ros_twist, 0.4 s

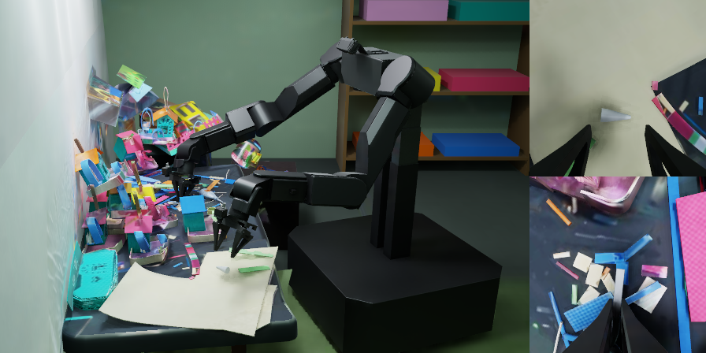R 602 -236 15, 27 34 -90, 56 -82 -14, 8. L 600 306 79, 47 25 -85, 60 -79 10, 52. Camera 990 1686 810, -32 -88 -34, -94 34 0

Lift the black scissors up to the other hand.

right_twist: {linear: {x: -0.007, y: 0.001, z: 0.092}, angular: {x: 0.00, y: 0.04, z: -0.01}}
right_gripper: {position: 0.000}
left_twist: {linear: {x: -0.061, y: -0.093, z: 0.011}, angular: {x: -0.44, y: -0.12, z: -0.22}}
left_gripper: {position: 0.086}
